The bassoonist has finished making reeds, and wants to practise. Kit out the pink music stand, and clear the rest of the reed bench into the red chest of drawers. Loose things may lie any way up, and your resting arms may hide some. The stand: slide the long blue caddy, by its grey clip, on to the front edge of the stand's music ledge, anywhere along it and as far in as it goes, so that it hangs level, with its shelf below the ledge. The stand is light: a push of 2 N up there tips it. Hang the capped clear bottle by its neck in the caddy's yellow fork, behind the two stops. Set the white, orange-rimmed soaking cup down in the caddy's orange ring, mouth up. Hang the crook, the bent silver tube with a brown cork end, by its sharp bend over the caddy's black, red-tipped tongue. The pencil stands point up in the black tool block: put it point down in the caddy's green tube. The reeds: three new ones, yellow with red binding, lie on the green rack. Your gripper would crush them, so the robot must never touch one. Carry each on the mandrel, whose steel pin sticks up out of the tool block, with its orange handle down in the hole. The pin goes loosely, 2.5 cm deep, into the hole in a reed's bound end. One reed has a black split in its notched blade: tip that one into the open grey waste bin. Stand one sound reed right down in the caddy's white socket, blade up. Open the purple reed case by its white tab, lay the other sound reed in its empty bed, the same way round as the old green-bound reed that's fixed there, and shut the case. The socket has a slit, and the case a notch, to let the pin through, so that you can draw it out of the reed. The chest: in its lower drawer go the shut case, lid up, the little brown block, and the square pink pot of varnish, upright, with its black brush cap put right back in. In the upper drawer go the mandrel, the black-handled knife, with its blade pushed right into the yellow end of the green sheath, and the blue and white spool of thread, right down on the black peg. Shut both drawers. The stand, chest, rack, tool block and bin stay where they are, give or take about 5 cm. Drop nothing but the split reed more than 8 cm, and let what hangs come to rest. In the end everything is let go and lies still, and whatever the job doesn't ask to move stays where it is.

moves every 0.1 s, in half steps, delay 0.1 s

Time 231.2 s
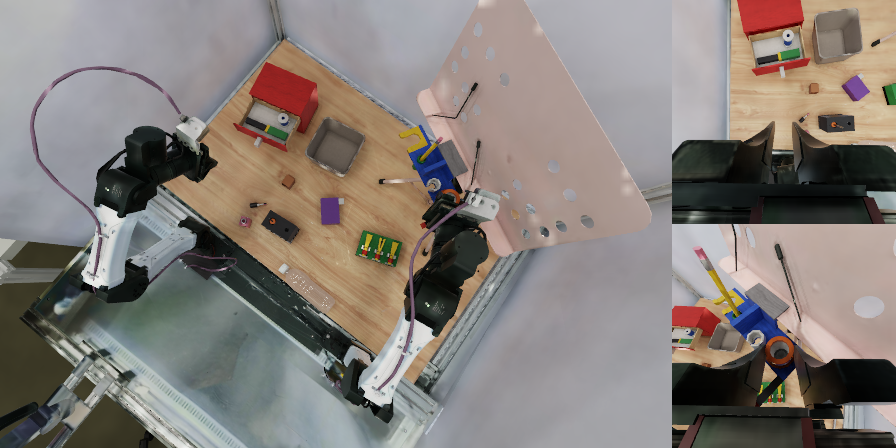C581 R565669293530530591595501468042 L422701325545565561581499441025

R498478501510502493490
R498474501510502495490
R499474502508502494490
R499474504508502494490
R499474502508502494490
R499474502508502494490
R499474504508502494490
R499474504508502494490
R499474502508502494490
R499474504508502494490
R499474504508502494490
R499474502508502494490
R499474502508502494490
R499474502508502494490
R499474502508502494490
R499474502508502494490
R499474502507502496490
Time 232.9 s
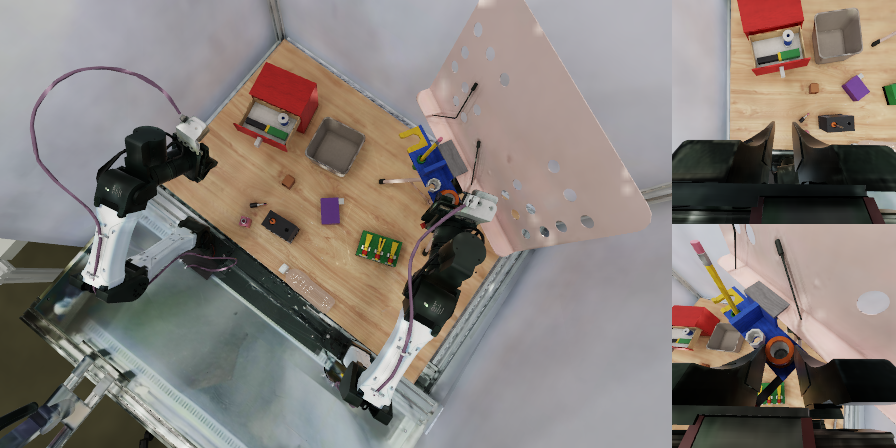C581 R565670293530528591595501468042 L422701325545565561581499441025

R499476502507502496490
R500480500507502498490
R500480500505502497490
R500482500505502497490
R500484500
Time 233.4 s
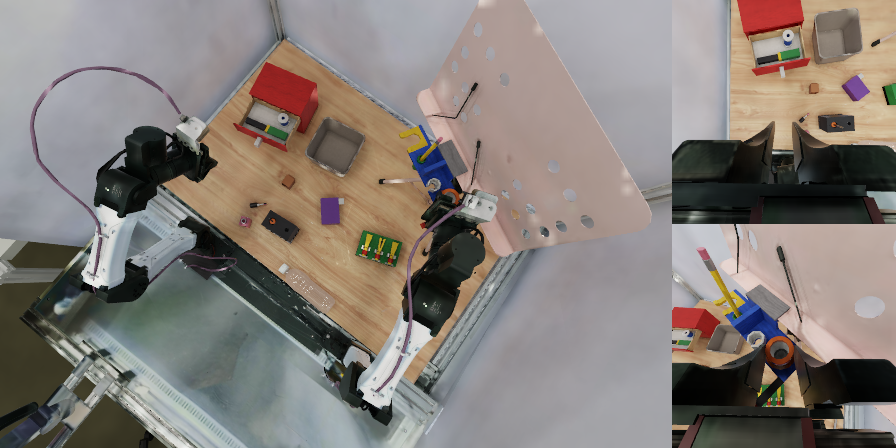C581 R565669293531527591595500468042 L422701325545565561581499441025

R500484500
R500484500
R500484500
R500484500504500499514
R500484500504500499512
R500486500504500499511
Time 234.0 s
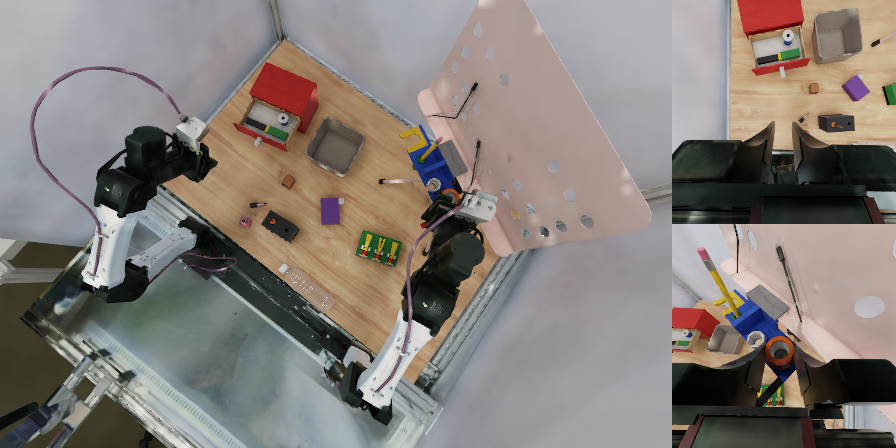C581 R565669293531527591595500468047 L422701325545565561581499441025

R499488498
R499490498
R499492498
R499494498
R493492481 L502520492496510505515
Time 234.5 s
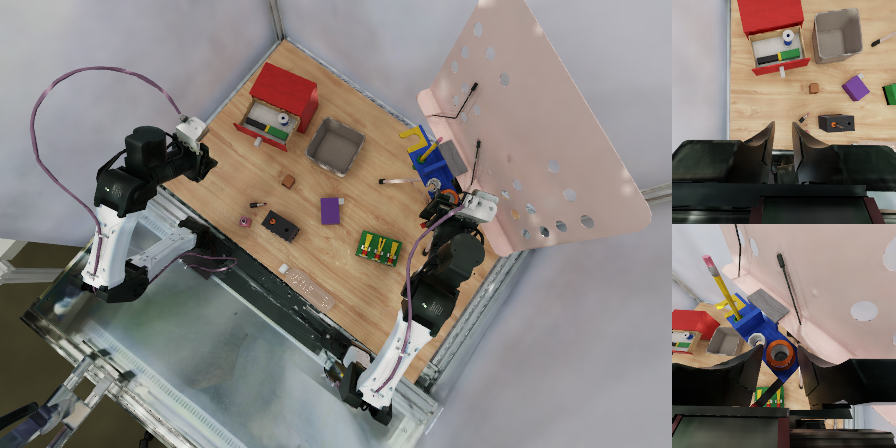C581 R565668293532525592595500468053 L422701325545565561581499441025

R487488467 L506540487494518513515
R480484442 L510558480491526516511
R474488426 L512572474488530519500
R482510441493500504500 L512572472488532519500
R493530469488500507500 L514568473488534519500
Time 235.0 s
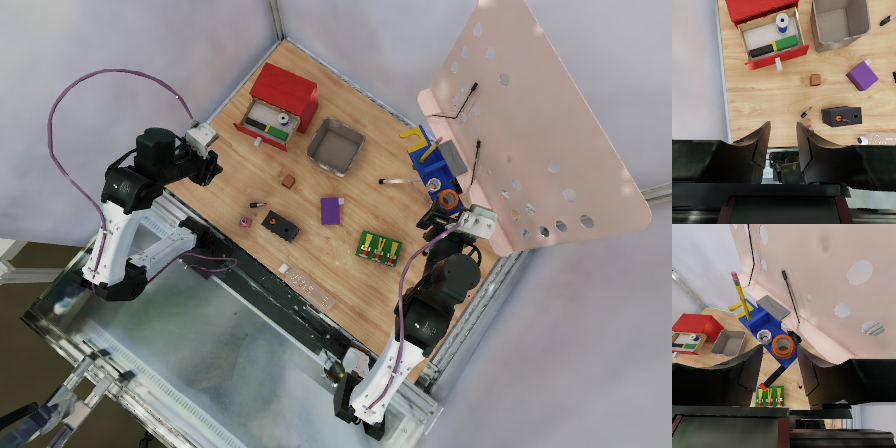C581 R560657284532517593595498467053 L422710323545572553575502434039

R506552493483500509500 L515568471488534519500
R515568506480500513500 L515568471488536519500
R514568508480500513500 L513572468486536519500
R514566508480500511500 L513572470486536519500
R514564508482500511500 L513570470487534517500
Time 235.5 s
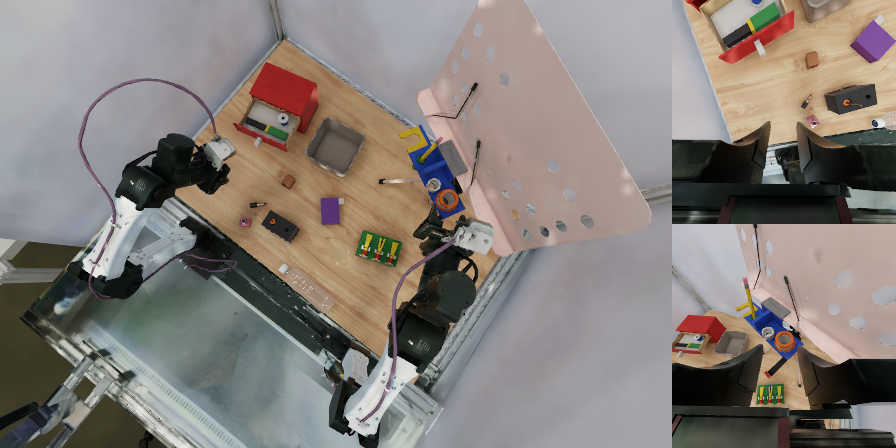C581 R559656282532515593595498467053 L424719318545579542563506423039

R514564508482500511500 L515570471487534517500
R514562508482500511500 L514568473487534517500
R514558508483500509500 L516566473489534516500
R514556508483500509500 L516568475489534516500
R514556508483500509500 L516570475489534518500
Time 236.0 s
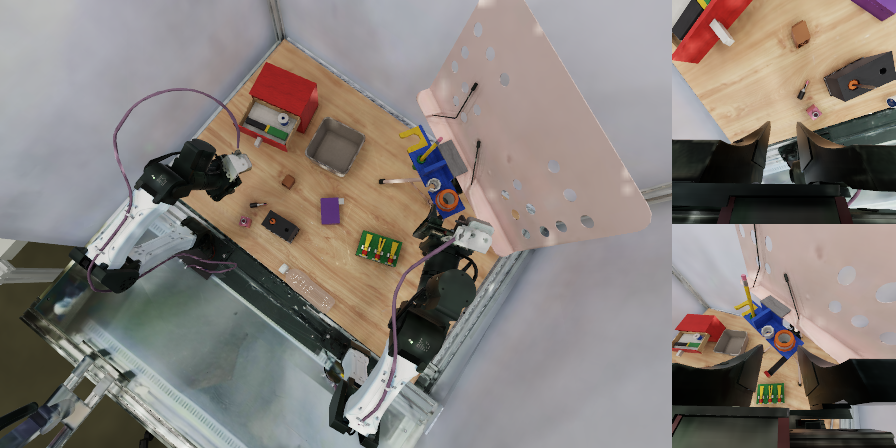C581 R559657282532516593595498468053 L426732314541587527548505412039

R514556508483500509500 L514568475489534518500
R514556508483500509500 L511568476489534518500
R512556508483500509500 L509568476491534518500
R512552508485500510500 L507566475491532518500
R508542507489500509500 L507566475491532518500
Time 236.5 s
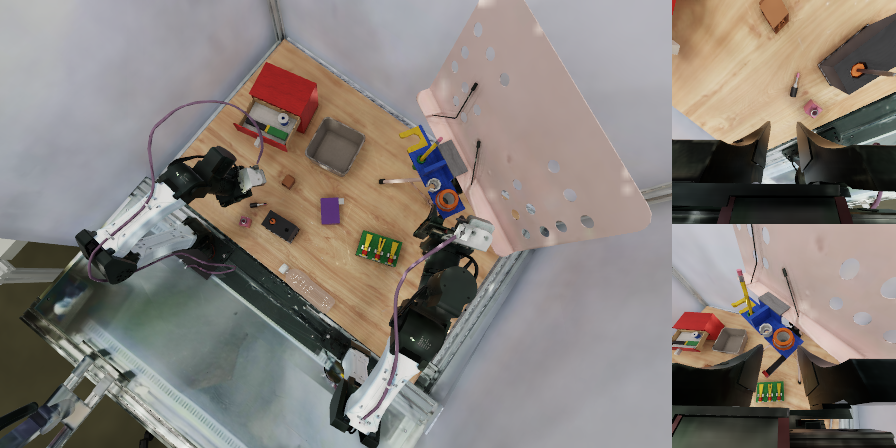C581 R560659283533520592594498467053 L428743309535593514530503405039

R505528504492498506500 L504564478491530516500
R503522503494498505500 L501552484492522512500
R501520502494498505500 L501544488495516509500
R501520502494498505500 L503538490498512506500
R501518502494498505500 L503536490498510506500
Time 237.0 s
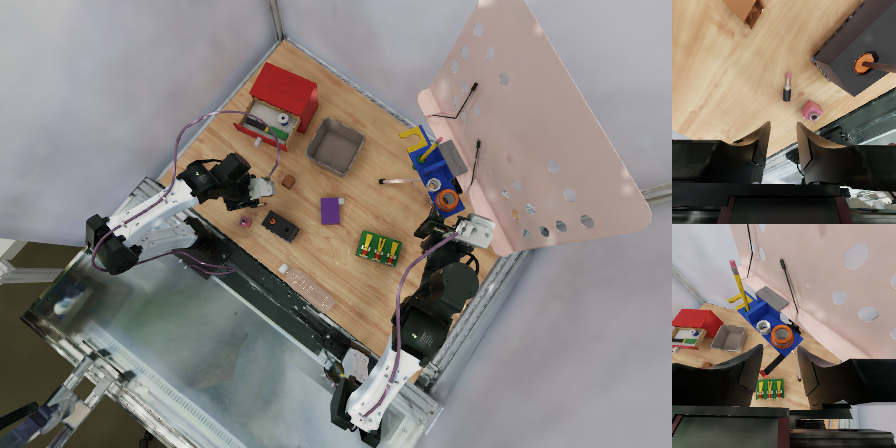C581 R560662283533522592594499467053 L430752307530595506517500401039

R501518502494498505500 L498536491496508505500
R501518502 L498532493496506505500
R503516505 L496532491496506505500
R503516505 L497532489496506505500
R503516505 L497530489496506505500
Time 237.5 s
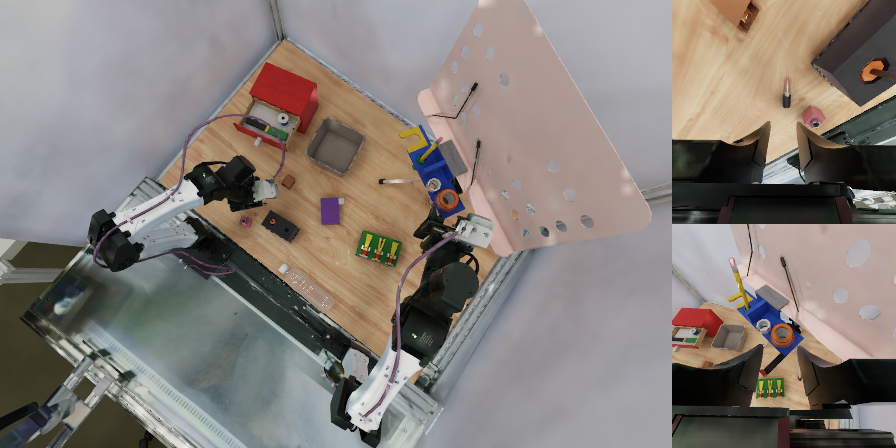C581 R560662283532523592594499467053 L431756307529596505515500401039

R503514503 L495524490496506505500
R503514503 L493518490496504505500
R501514502 L491516489496504505500
R501514502 L489516488496504505500
R501514502 L487516486496504505500
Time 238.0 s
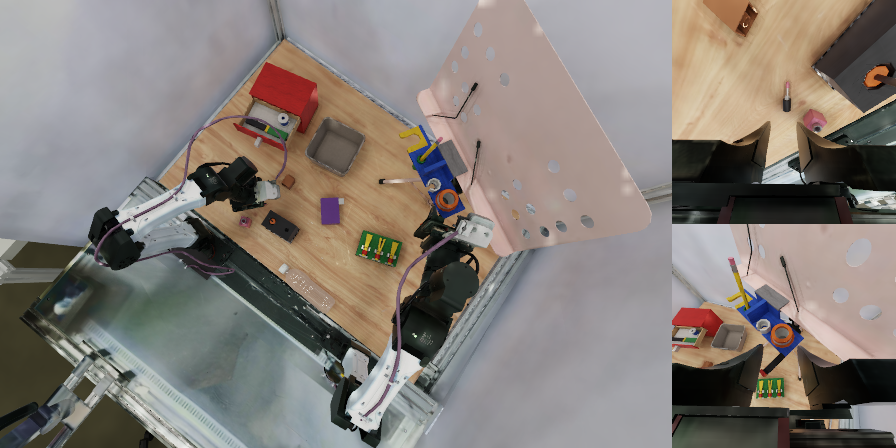C581 R560662283532523592594499467053 L432758307529595505515501401039

R501514504 L487514486496504505500
R501514504 L487514486494504505500
R503512503 L489512486494504505500
R503512503 L489512486496504505500
R501512502 L489512486496504505500
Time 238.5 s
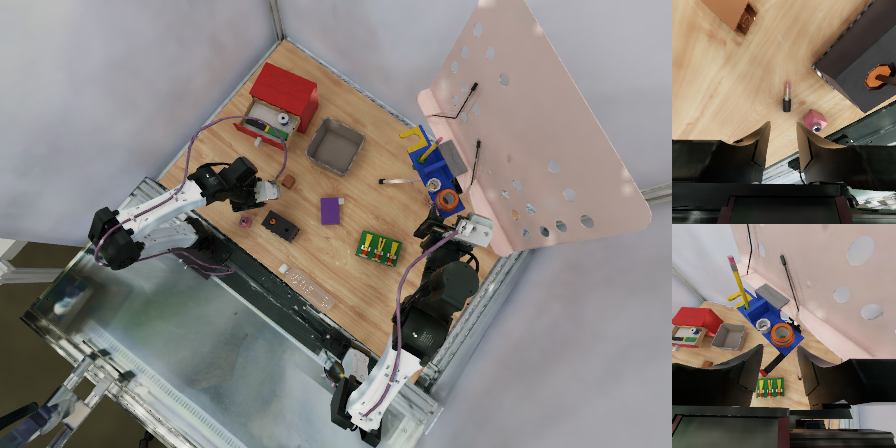C581 R560663283532524592594499467053 L432758307529595505515501401039

R501510502 L489512486494504505500
R501508502 L489512486494504505500
R501510502 L489512486494504505500
R501510502 L489512486494504505500
R501510502 L489512486494504505500
R501510502 L489512486494504505500
R501508502 L489512488494504505500
R501510502 L491510489497502503500
R501510502 L494506492
R501508502 L496502493
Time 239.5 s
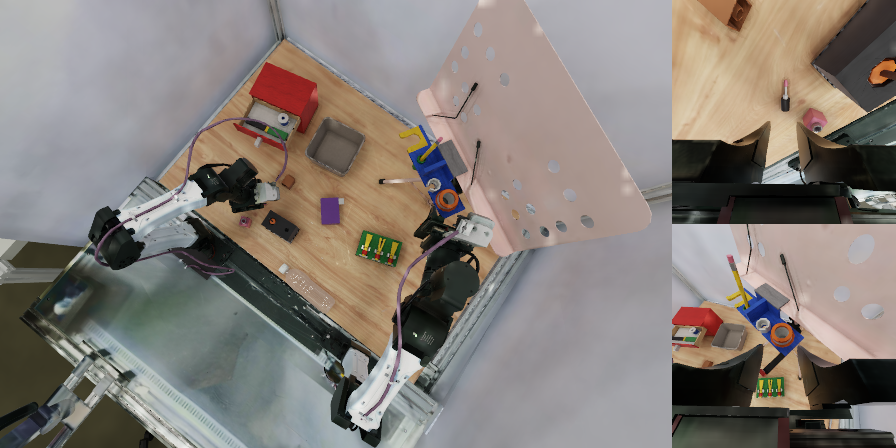C581 R560663283532524592594499467053 L431759306528596504514500401039

R501508502 L497500495
R501510502 L499500496
R501508502 L499500496
R501508502 L499500496
R501508502 L499500496
R501508502 L505516497
R501508502 L509530496
R501508502 L513540500
R501506502 L514530502
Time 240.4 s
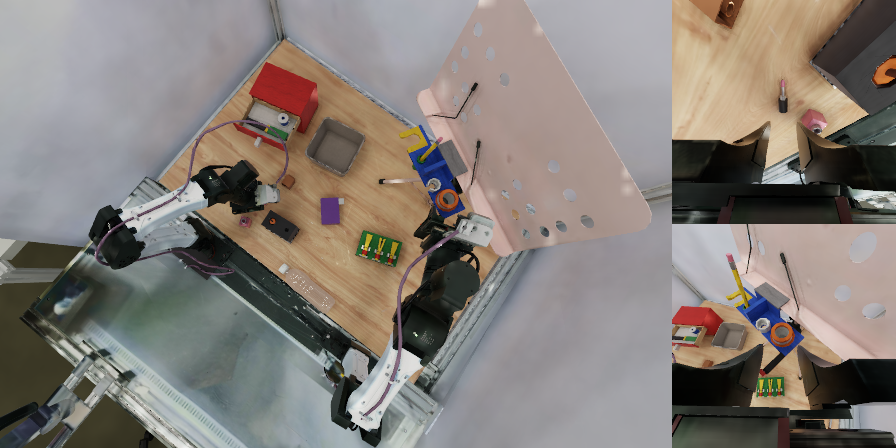C581 R560663283532524592595499468053 L431762305527596503512499401039

L516522509
L516518509
L515520506
L512522503
L511518505
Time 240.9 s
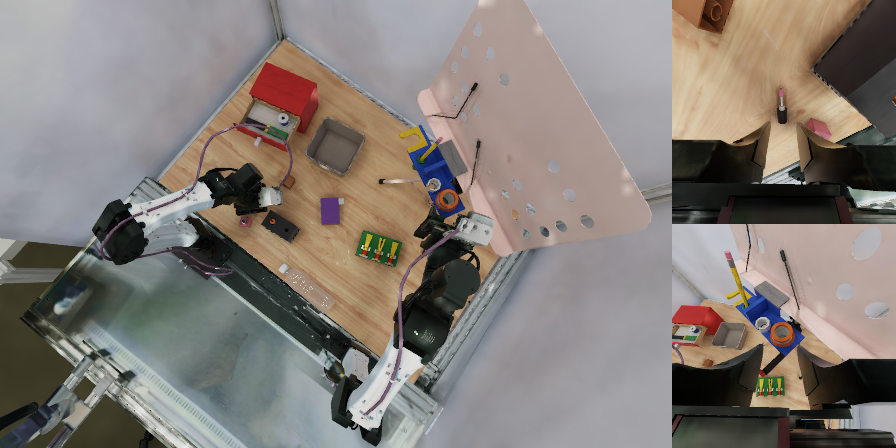C581 R561664283531525592595500468053 L432767305527596502511499401039

L511516505
L511518505
L509514505
L507508504
L505502506
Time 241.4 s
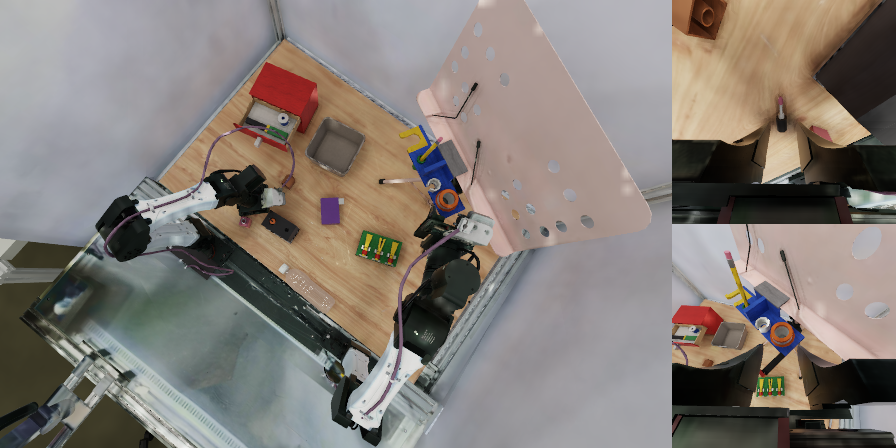C581 R561664283531525592595500468053 L434770305527596502511499401039

L503500505
hold
hold
L501502502500496500461
L501502502500494500461
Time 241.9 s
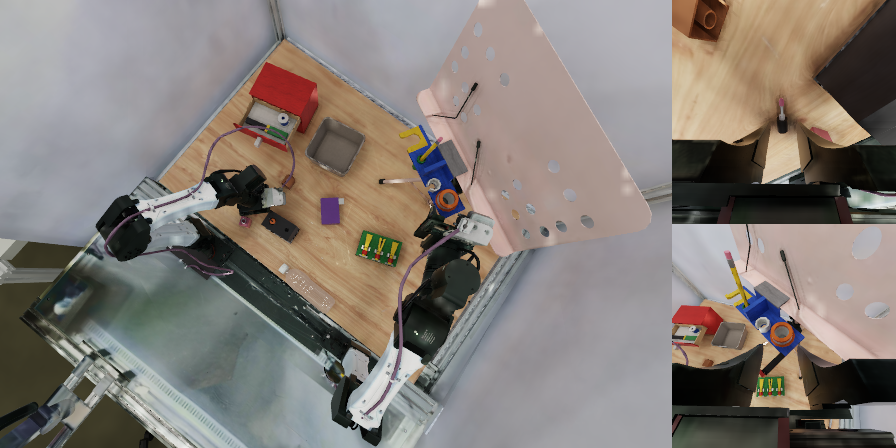C581 R561664283531525592595500468053 L434770306528596502511499401032

L501502502500496500475
L499502502499496502486
L499502502499496502486
L499500502499496502486
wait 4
L499474502
L499450502
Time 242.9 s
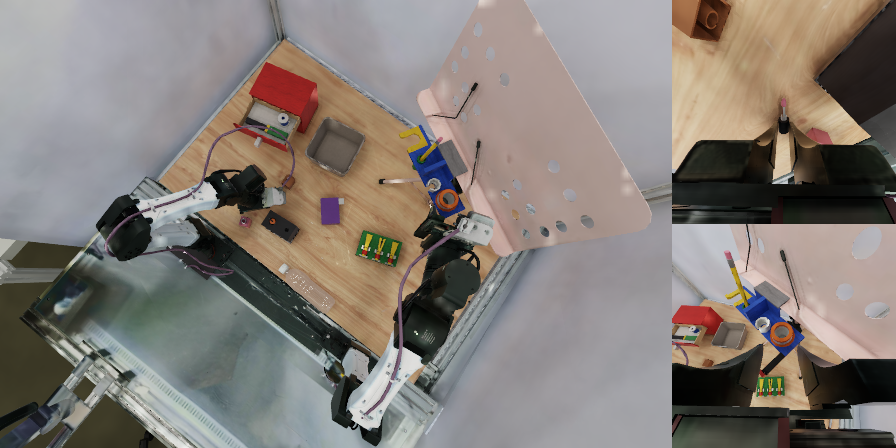C581 R561664283531525592595500468053 L434770306528596503512499401015

L506420502
L513398506
L543394504503504497490
L565400498500508500490
L579422488498508501490
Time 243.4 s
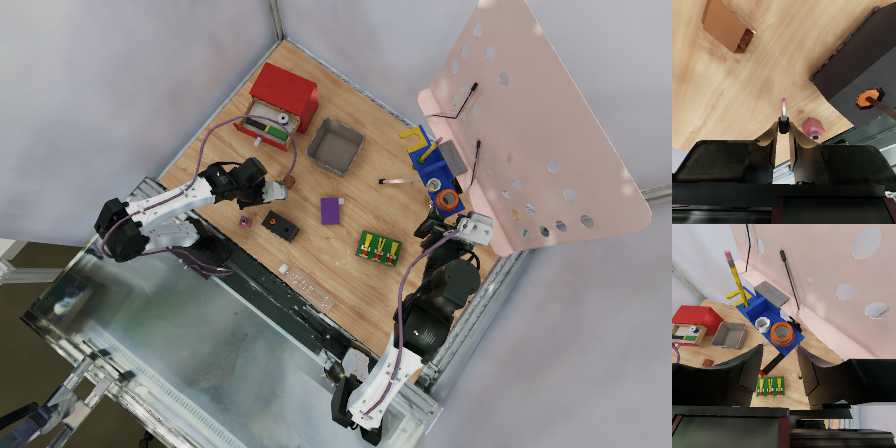C581 R561664283531525592595500468053 L439757307529596504512500401015

L579444486496506505490
L572456483496504505490
L545468488
L551470488500502500490
L557472483
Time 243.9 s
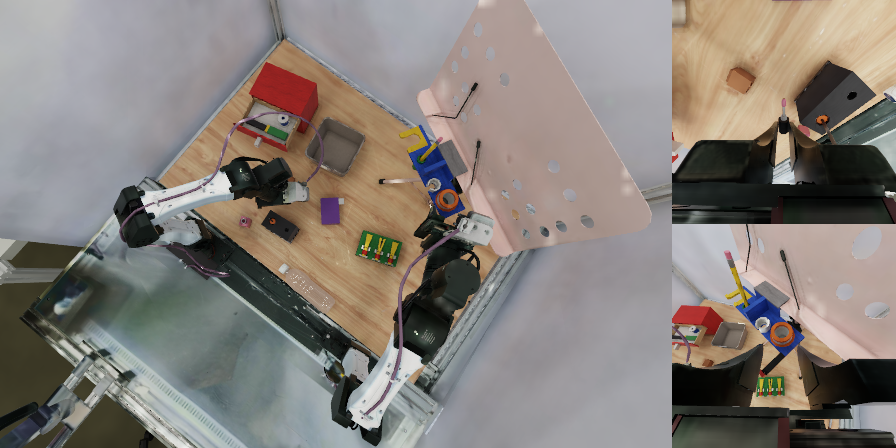C581 R561664283531525592595500468053 L454748305527596500505499400015

L578468477502504501490
L563472485
L560476480501502498490
L559480478501502498490
L576480468501504498490
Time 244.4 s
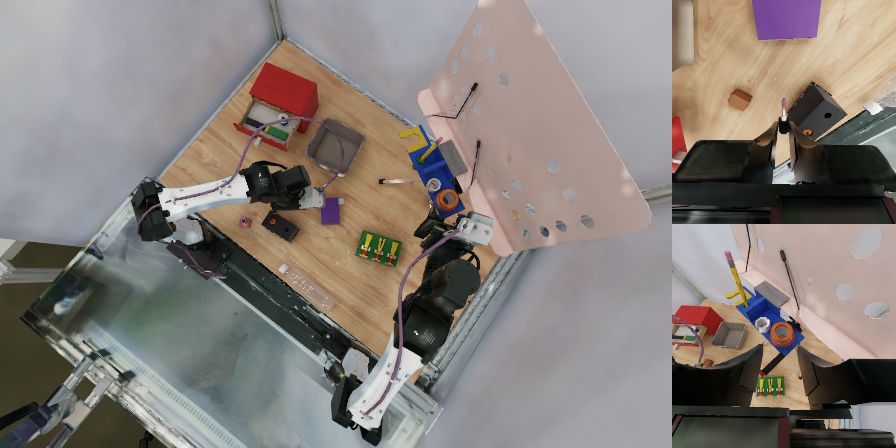C581 R561664283531525592595500468053 L466746301526596499502499400015

L562484472
L557488469501502498490
L555490468501502498490
L574488459501504496490
L558490465501504496490
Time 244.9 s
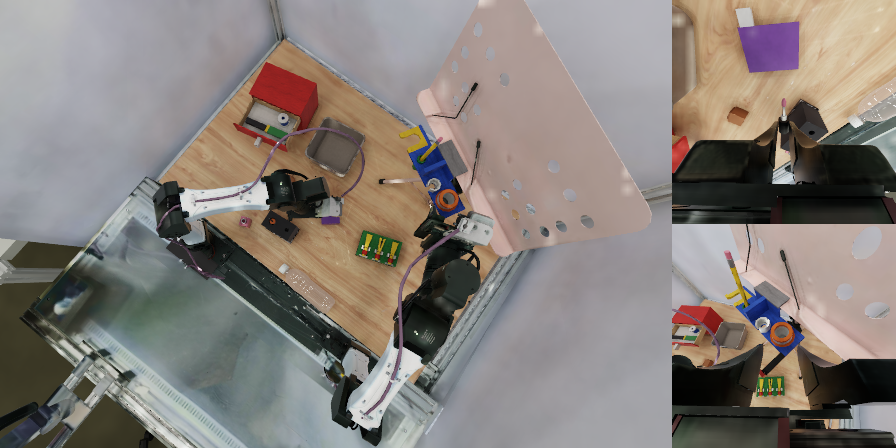C581 R561664283531525592595500468053 L479746295526597498498499400015

L553494461501502496490
L551496461501502496490
L568498451502502494490
L555496462502502494490
L550504458502502494490
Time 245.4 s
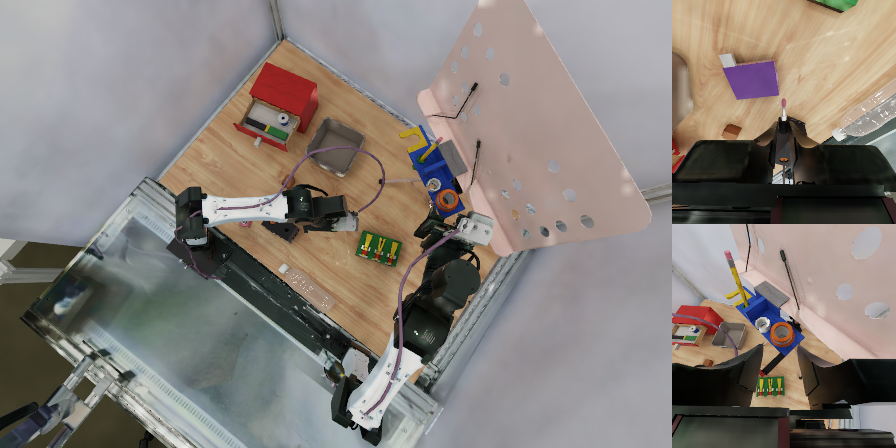C581 R561664283531525592595500468053 L489749285525597497493498400015

L552508459502502494490
L562510452502502492490
L556506458500502492490
L543512467500502492490
L535510481501500490490
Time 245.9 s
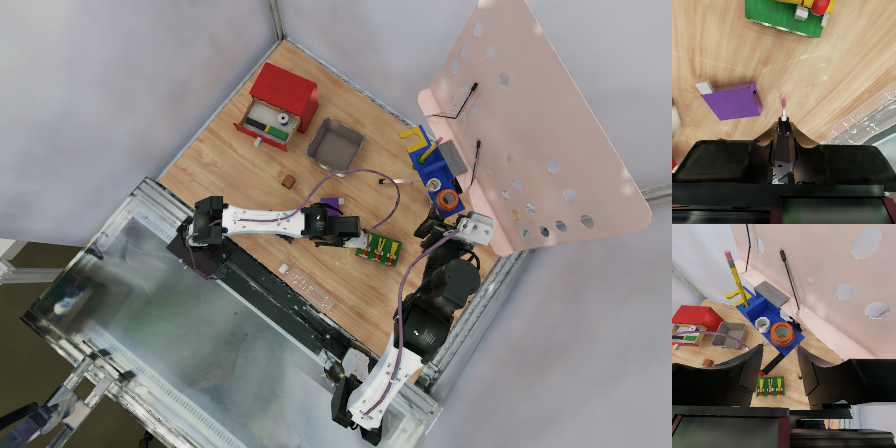C581 R561664283531525592595500468053 L496754276523597495490498401015

L536512483501500490490
L533510487501500490490
L526514489502500492490
L522510496502500492490
L516510501502498492490
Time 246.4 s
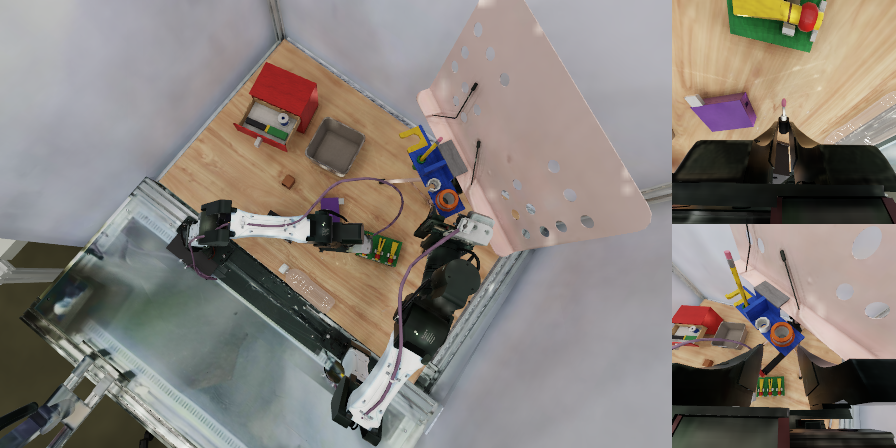C581 R561664283531525592595500468053 L500758273525597495490498401015

L512514501502498494490
L508518502
L506520502
L506518502
L506512502
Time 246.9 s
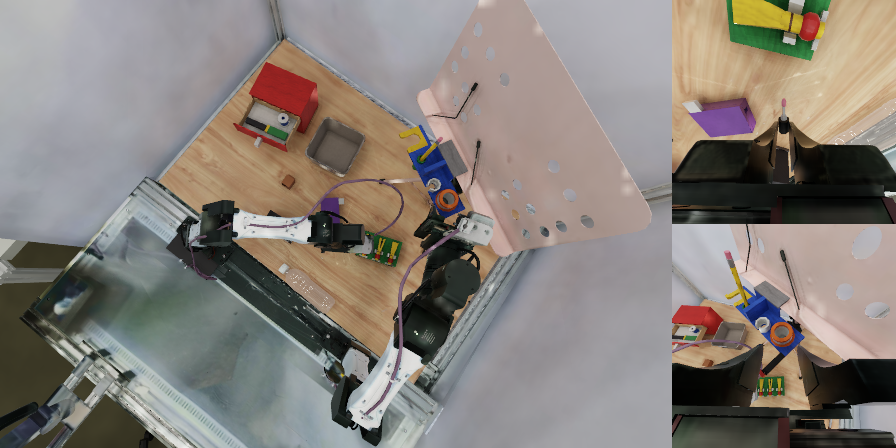C581 R561664283531525592595500468053 L501761273527596496490498400015

L506508502
L504504501
L504502501
hold
hold
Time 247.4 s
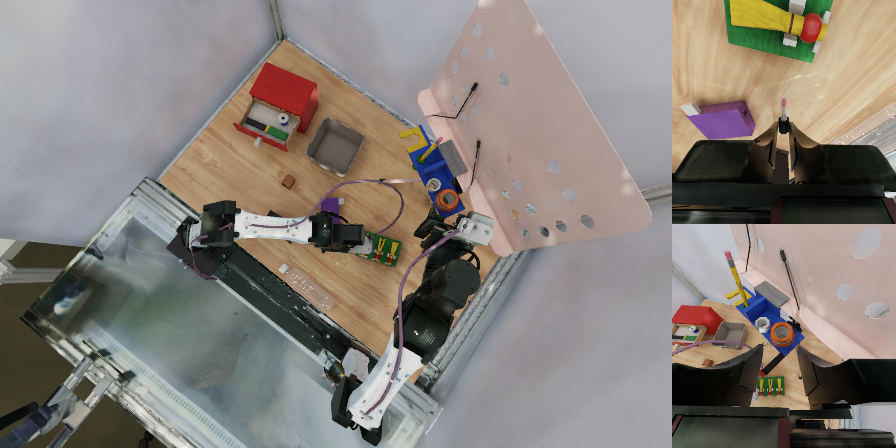C581 R561664283531525592595500468053 L501762273527596496491498400015

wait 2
L501514502
L499522502
L500528500
L502524501
L506522500
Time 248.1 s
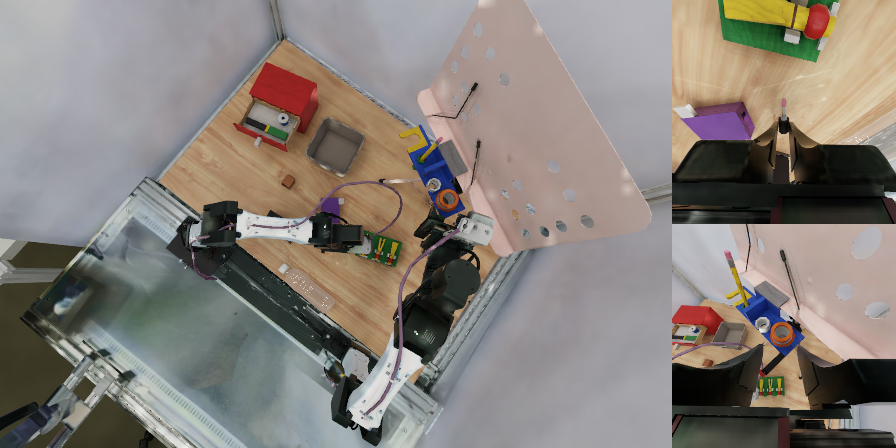C581 R561664283531525592595500468053 L501765273527596496491499400015

L506516500
L506516500
L504516499
L502516501
L502512501
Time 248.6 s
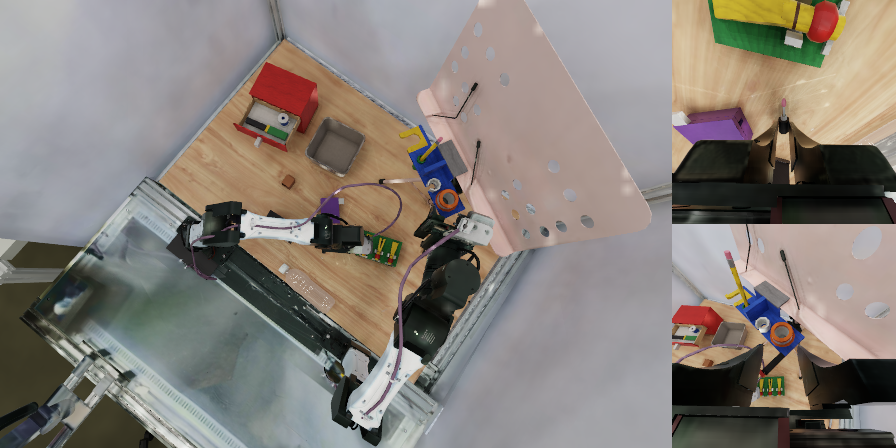C581 R561664283531525592595500468053 L501768273527596496491499400015

L502506501
hold
hold
hold
hold
